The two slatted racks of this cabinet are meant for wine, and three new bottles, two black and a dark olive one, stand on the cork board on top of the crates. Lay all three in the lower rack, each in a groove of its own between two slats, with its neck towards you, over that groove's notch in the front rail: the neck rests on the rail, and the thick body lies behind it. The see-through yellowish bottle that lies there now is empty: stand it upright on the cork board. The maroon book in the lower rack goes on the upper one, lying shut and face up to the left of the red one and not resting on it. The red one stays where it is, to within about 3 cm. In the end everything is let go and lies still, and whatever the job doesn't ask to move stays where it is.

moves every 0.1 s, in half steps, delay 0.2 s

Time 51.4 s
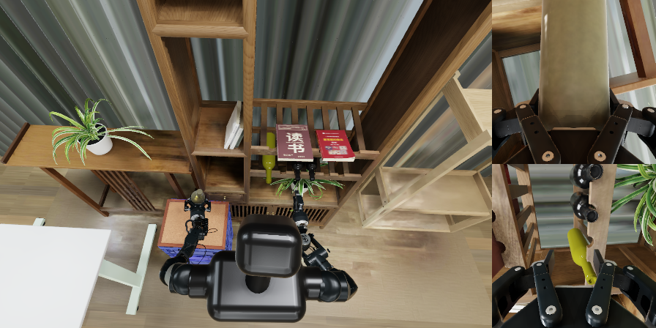C558 R565804397496511599501401511056e597779283 L435833406487533593403475496075e428781295

R487498463498490498500e507496462 L571474491512520523490
R487496461498490498500e507496462 L571474491512520523490
R491496461498492500500 L571474491511518521490
R491496463498492498500 L571472493511518521490e495494516
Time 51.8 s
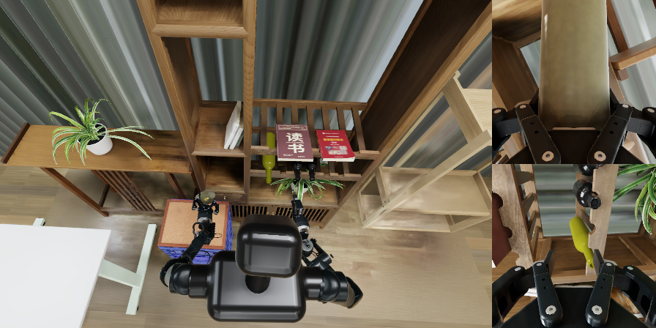C558 R562802389488511599500401511056e600777277 L449827404496523597409458506075e428781294

R487496463498492498500 L573468495513520521490e495494520
R487496463498490500500 L569468495514520523490
R487496463500490500500 L565470492514518523490
R487496461500490498500 L569470493512520523490
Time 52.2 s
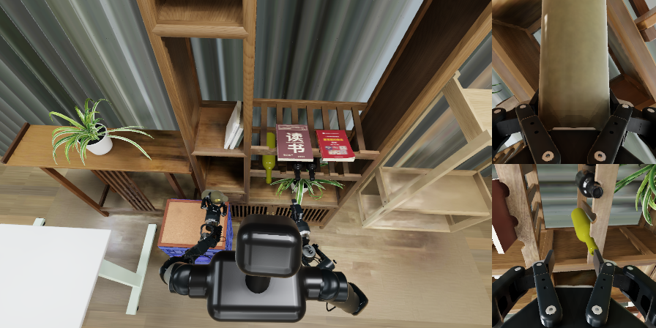C558 R559799382482510598500401510056e603775271 L463821403507515599419443514075e427780297

R485496461498490498500 L571468493512520523490
R487496463498490498500 L567468495512518523490
R487494463498490498500 L567470495513518521490
R487496461498490498500 L567468493515520521490
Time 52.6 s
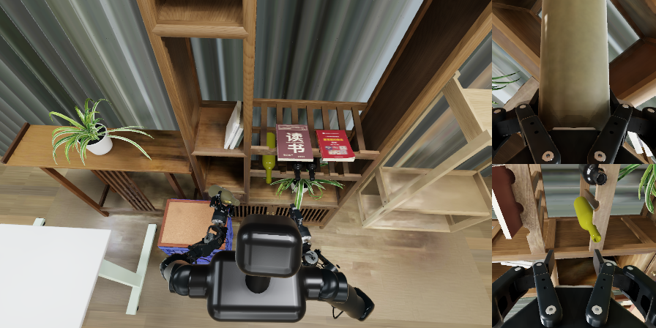C558 R556796375475509596499400509056e606772266 L476816401519508598433429519075e428780300

R485496463498490500500 L569468493514520523490
R484498465498490500500 L569468493512520523490
R482496467500490498500 L569468493513520521490
R480498469498492498500e501490480 L569468491513520521490
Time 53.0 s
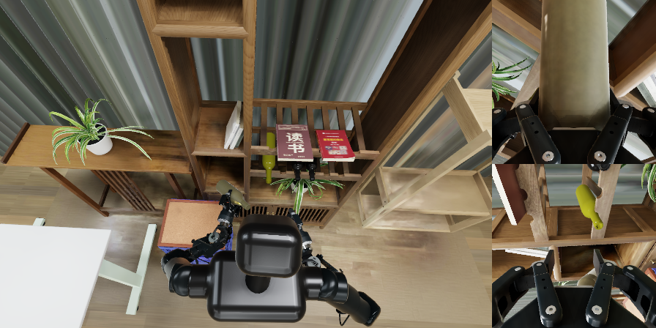C558 R553794369469509595499400509056e609768263 L488810400529504595447418520075e428778304

R476500470498492500500e499494482 L567470493512518523490
R478500474498492500500 L569468493513518521490
R476500474498490498500 L571468491513520521490
R474502474500490498500 L571466491515520521490
